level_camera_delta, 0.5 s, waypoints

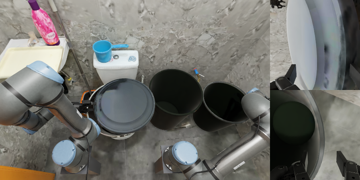R 998 1104 481, -4 100 8, 48 9 -87, 50. L -275 991 495, 87 43 24, -41 91 -11, 87. Camera 1620, 2 84 55, 100 -2 0

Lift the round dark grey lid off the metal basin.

R499499500500500500499 L544499512500501501499
